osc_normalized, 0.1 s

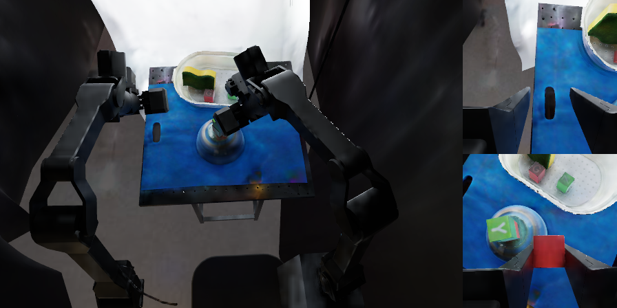R 407 -58 158, 39 21 -90, 47 -88 0, 25. L 468 227 129, 51 -3 -86, 3 -100 6, 43. Camera -15 -3 817, 42 -2 -91, -6 -100 -1

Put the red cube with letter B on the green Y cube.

[-0.049, 0.058, 0.035, 0.002, -0.002, 0.070, 0.69, 0.002, -0.011, -0.001, 0.000, 0.000, 0.000, -0.03]
